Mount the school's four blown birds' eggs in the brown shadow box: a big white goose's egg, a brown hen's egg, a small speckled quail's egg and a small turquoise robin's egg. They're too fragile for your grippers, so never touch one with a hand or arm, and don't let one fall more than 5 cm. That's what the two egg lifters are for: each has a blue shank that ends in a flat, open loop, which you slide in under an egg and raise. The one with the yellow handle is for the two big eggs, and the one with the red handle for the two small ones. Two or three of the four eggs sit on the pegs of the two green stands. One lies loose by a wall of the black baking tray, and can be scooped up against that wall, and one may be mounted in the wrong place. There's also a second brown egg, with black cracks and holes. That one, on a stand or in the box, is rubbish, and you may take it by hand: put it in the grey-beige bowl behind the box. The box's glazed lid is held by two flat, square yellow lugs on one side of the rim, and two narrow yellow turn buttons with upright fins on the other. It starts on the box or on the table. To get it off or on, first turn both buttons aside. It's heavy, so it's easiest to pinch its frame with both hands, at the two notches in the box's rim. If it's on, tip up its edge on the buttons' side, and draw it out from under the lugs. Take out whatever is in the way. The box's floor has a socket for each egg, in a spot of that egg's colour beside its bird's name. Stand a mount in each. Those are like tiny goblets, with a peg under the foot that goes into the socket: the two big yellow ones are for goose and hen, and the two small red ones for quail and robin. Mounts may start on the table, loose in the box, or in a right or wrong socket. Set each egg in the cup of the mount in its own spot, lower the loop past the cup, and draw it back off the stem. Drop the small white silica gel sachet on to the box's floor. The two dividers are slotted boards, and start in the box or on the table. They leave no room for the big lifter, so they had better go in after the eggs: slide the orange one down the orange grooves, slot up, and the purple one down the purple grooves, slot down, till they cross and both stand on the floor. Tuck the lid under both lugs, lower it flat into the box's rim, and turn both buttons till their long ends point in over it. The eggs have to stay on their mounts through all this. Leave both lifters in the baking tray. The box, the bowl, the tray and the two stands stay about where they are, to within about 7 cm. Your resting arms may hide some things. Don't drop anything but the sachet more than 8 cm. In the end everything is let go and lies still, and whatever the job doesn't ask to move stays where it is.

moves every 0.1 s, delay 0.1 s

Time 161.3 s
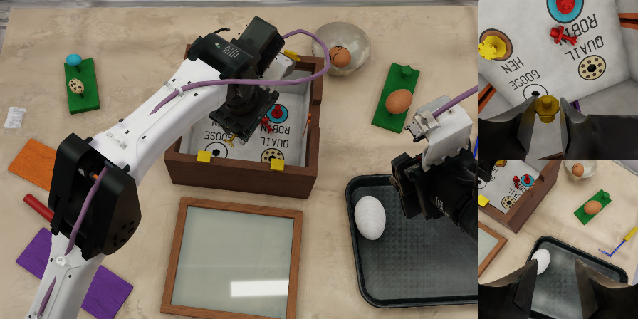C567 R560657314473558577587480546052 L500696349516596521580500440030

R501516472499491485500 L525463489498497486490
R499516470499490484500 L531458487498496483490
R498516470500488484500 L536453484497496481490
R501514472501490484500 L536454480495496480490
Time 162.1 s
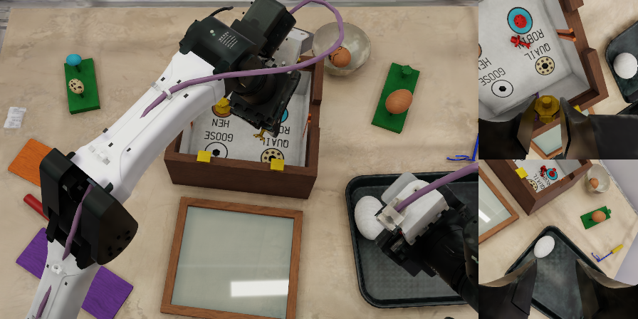C567 R555655298465556575567459562052 L513678343538590519581477446030

R501512481502492485500 L530466470488498483490
R500509479504489484500 L530466464486498483490
R503508480505491482500 L528467460484498484490
R503507483507491482500 L523472453481498486490
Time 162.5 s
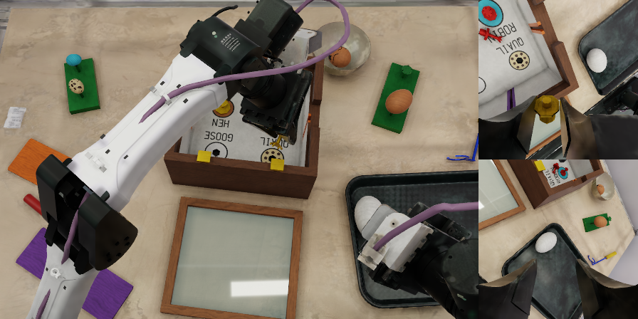C567 R552657291461559571551450570052 L520672336548587512579463451030

R503504486508492483500 L518479448478498488490
R506502494507497486500 L513488454479499491490
R504500496507498487500 L511495454478498494490
R502500497508496487500 L509498454478498495490
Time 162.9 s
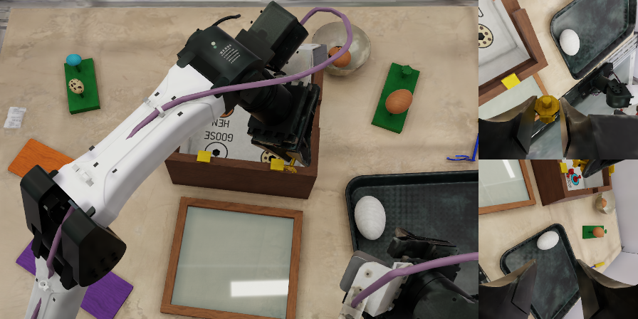C567 R549658285458561568531440574052 L524667323555584499577449461030

R500499497508495488500 L507500457479498496490
R497500497508493488500 L505500455479498497490
R495500498508493488500 L504499456479498497490
R495499499508493489500 L503500461481498498490
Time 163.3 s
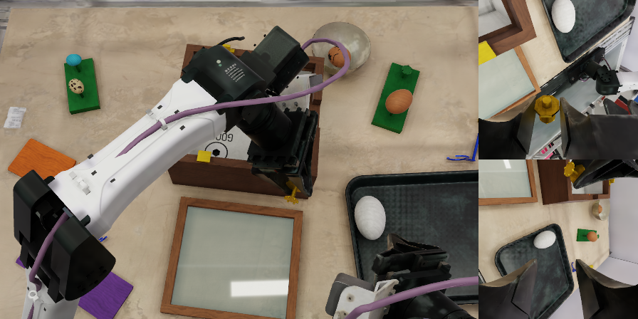C567 R547658283458562567517433572052 L523669311554583485579444473030

R491500498508491488500 L500502459480498500490
R489499499509489486500 L499505458479497501490
R489499500509490487500 L497505462481497501490
R483499499510488486500 L498504466483497501490
